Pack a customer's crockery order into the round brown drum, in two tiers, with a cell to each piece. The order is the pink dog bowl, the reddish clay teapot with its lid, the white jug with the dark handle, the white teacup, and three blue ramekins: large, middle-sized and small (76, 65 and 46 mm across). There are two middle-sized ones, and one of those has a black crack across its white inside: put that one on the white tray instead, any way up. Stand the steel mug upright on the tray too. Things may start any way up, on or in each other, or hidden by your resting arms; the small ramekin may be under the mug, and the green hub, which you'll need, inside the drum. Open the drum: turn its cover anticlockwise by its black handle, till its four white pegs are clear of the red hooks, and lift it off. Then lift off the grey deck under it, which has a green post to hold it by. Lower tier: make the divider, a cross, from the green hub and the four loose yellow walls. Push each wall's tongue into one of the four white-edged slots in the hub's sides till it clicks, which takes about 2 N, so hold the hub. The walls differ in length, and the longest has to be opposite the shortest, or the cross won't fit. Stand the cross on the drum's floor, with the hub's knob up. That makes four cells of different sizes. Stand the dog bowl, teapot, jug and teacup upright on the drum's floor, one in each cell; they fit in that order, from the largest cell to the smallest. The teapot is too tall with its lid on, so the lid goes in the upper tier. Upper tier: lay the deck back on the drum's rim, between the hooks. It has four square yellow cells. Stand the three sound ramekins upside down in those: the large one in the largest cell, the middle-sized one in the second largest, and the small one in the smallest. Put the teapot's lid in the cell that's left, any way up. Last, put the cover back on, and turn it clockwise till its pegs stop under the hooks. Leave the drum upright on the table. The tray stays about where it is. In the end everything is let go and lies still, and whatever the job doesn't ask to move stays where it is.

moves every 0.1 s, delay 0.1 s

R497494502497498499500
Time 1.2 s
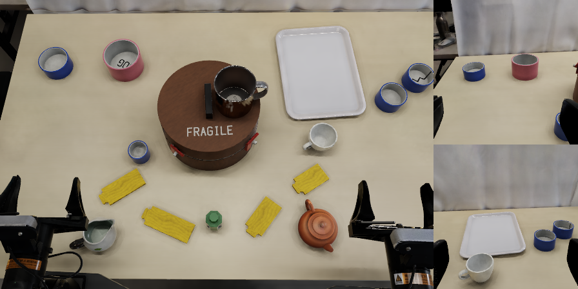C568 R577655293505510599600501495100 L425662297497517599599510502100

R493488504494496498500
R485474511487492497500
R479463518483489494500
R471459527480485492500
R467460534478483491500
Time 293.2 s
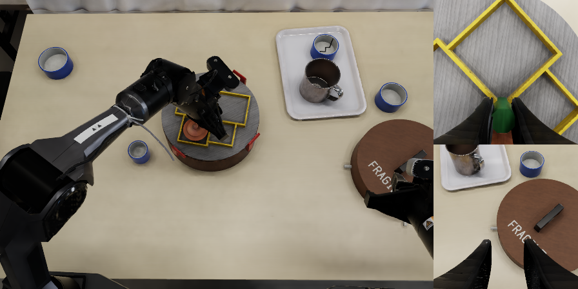C568 R581653295510571570599497488028 L499686340527594520556501417017

hold
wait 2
R499494508500497499500 L500501499500500500524
R498489516501494498500 L500501500500500500525
R500490534499488496540 L497495499500500500518
R502492549497484495540 L495488499
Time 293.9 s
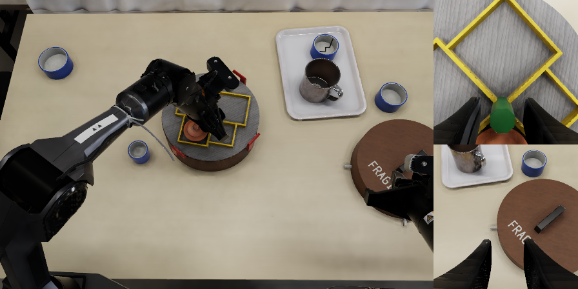C568 R581653297509572569600495492035 L499687340527594520556501417039

R508509559493483496540 L491476496
R513524561490485498526 L488465493
R520536559488488501514 L478458489500497500500
R524540558489491503500 L468456486501494500500
R528540558492493503500 L451458479502489499500
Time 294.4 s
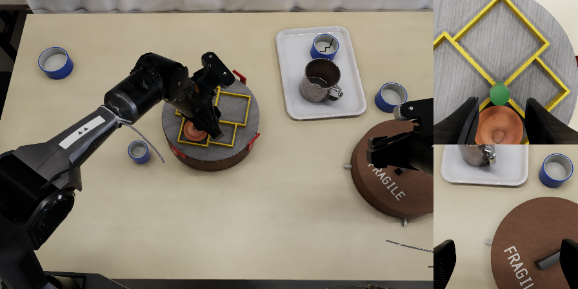C568 R585664318496584555599495514088 L496678337528594520556501417040

R531538559495494503500 L438462473502485499500
R535536560498495502500 L430464468504482498500
R537535560500496501500 L429463466507480497500
R539533559503497500500 L430462465510478496500
R540531558504497499500 L431461466514476495500
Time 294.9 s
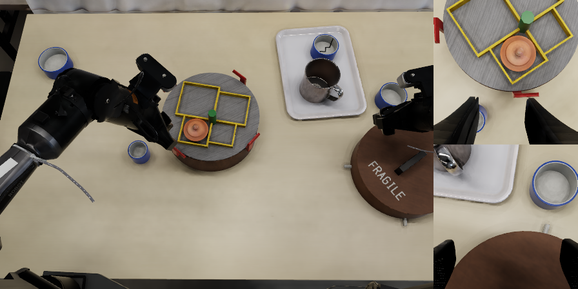C568 R597682340487589545597502523088 L472663325526592530572502430040

R533523546505498499500 L431460468518474493500
R527515535505499499500 L431459468520472492500
R516505520504500499500 L430465467522468492500
R510498512503501499500 L429471466522464492500
R507494507503501499500 L431492467518462493500
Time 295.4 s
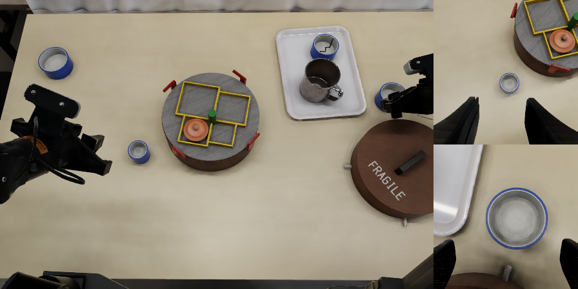C568 R607693354486588546596501527088 L444648311518578559593506463040

R506493505503502500500 L433508468513461494500
R505494505 L449517475507468495500
R505494504 L464517481504476497500
R505495504 L480510491502487498500
R504496503 L489503496502493500500
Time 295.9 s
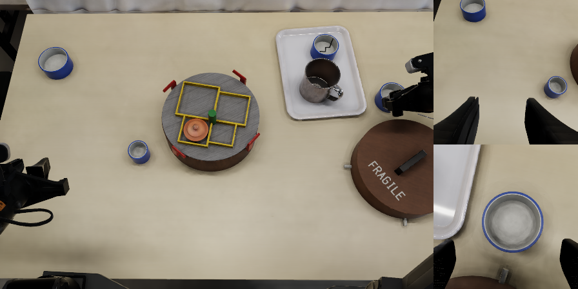C568 R608692355487587547597501526088 L423651300494569572600502506040

R502497501 L494497499503497500500
L497496500503498500500
L497496500
L498497500
L498497500
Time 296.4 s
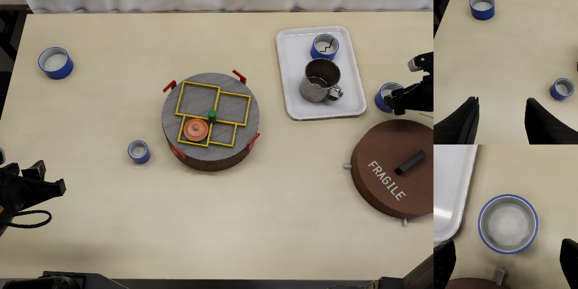C568 R609692356487586549597500525088 L421652299492568573600501510040

L499498500
hold
hold
hold
hold
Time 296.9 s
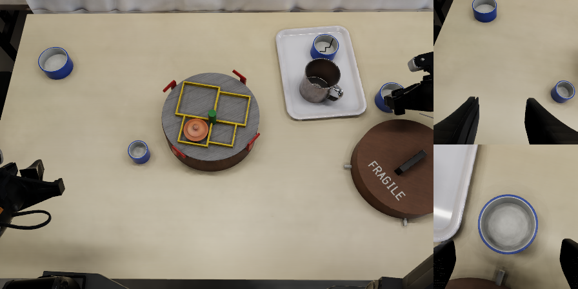C568 R609692356487586549597500525088 L421651299491567573599501511040

hold
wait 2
R498505502
R497508504500499500500
R496517508
R494526510
